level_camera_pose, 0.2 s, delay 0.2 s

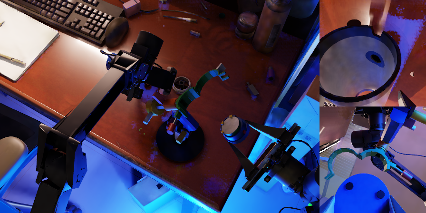R 152 668 296, -73 -2 68, -64 38 -67, 56. L -85 818 565, -7 83 55, -35 50 -79, 75. Camera 879, -3 88 48, 100 3 0
R538667324427498568436538433056 L479704391493583555465550421075

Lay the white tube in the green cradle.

R538667324427498568436538432015 L482706391492583556466550421076
